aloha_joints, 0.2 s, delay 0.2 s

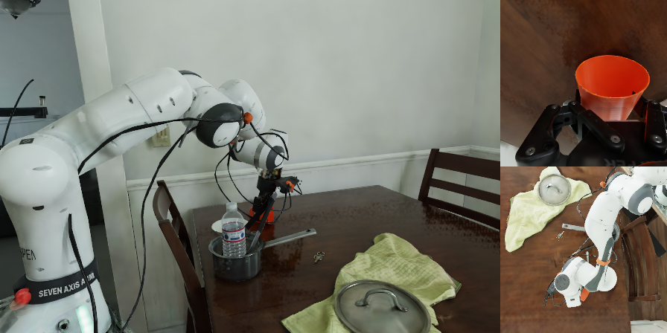R joints -19 63 39 -76 -24 126 -91, 704 158 29, -9 23 -97, -94 -34 0, 71. Camera -107 -636 478, 68 70 -21, 71 -70 -5
[-0.327, 1.099, 0.677, -1.326, -0.423, 2.202, -1.595, 0.80]

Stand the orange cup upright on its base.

[-0.248, 0.971, 0.599, -1.422, -0.569, 2.240, -1.440, 0.34]
